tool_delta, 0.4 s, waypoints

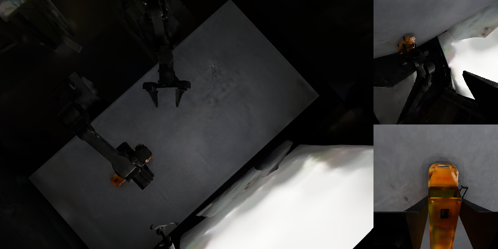R -213 1329 -89, 1 100 -1, 66 -2 -75, 40. L -79 1216 149, 1 10 -99, 94 -35 -3, 85. Camera 1363, 0 100 6, 100 0 0

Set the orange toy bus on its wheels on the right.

R500500490501500500546 L499500500500500500501
